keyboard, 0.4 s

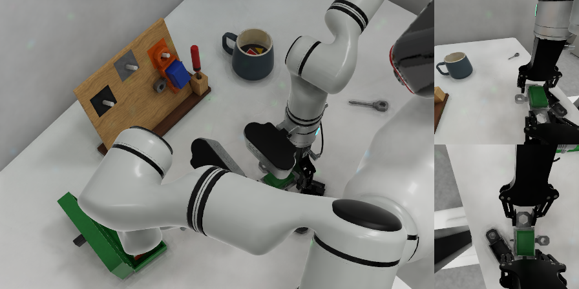R 139 1011 519, 1 100 0, -59 1 81, 53. L 77 1010 473, 57 70 42, 60 -1 -80, 32. Camera 1079, 0 87 50, 100 0 0

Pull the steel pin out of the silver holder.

R> r12 w1 z2 L> a1 f1 x12
